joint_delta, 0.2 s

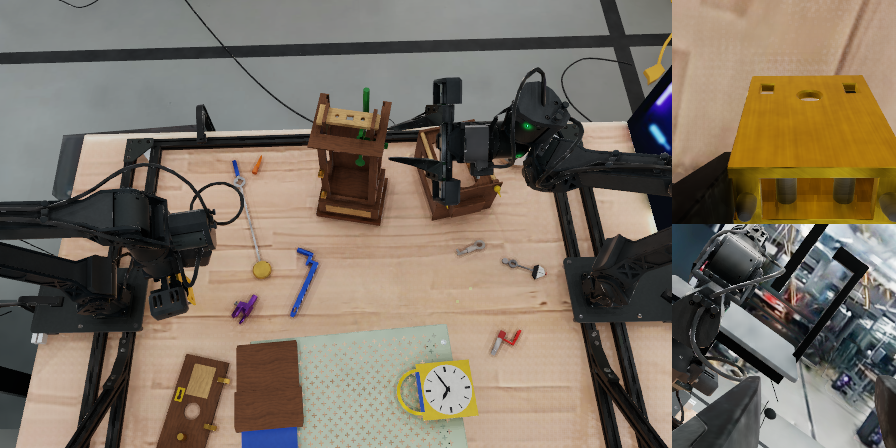R joints -34 78 44 46 -40 -29, 130 -68 355, -12 98 16, 81 0 58, 38. L joints 9 63 45 -74 5 -7, 8 318 122, -9 3 -100, -95 -29 7, 52. Camera -287 1 1009, 41 3 -91, -1 -100 -4

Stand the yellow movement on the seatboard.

R575480489510577480499 L500479534493538504459
